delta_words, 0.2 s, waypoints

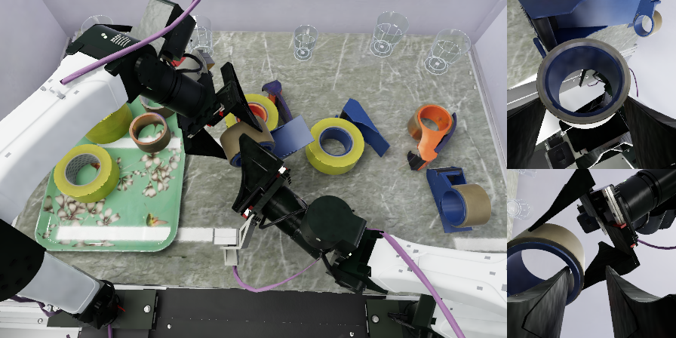R -20 482 247, -75 -3 66, -13 -97 -19, 38. L -35 505 279, 65 76 3, 73 -63 27, 82. Camera 731, -1 92 40, 100 2 0

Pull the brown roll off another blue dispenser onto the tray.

R right 7 down 7 near 14 tipnear 1 cw 1 tipright 1 open 1 L right 1 up 3 away 1 tipaway 1 close 17
